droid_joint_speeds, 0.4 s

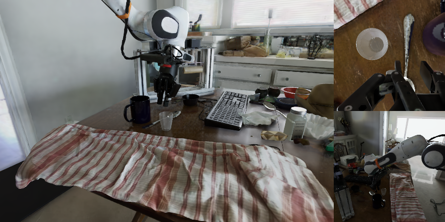R joints 6 55 1 -70 -2 111 -2, 672 78 85, -28 -5 -96, -16 99 0, 31. Camera 300 -536 343, 50 78 -38, 84 -54 -2

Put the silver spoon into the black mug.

[0.00, 0.05, 0.00, 0.02, 0.00, 0.04, 0.00, 0.64]
